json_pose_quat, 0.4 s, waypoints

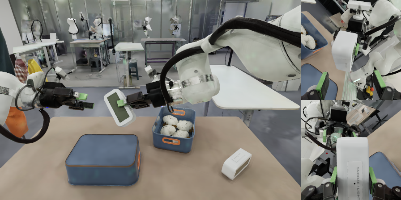R 467 70 277, 1 97 -24, 76 -16 -63, 47. L 460 185 295, -2 -100 -10, -65 -6 76, 75. Camera -89 -43 568, 90 1 -44, 1 -100 -1
{"right": {"position": [0.467, 0.070, 0.277], "rotation": [0.560, -0.714, -0.328, -0.262], "gripper": 0.047}, "left": {"position": [0.460, 0.185, 0.295], "rotation": [0.632, 0.693, -0.262, 0.226], "gripper": 0.075}}

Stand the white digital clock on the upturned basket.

{"right": {"position": [0.471, 0.102, 0.251], "rotation": [0.400, -0.752, -0.462, -0.248], "gripper": 0.007}, "left": {"position": [0.460, 0.299, 0.299], "rotation": [0.557, 0.756, -0.283, 0.198]}}
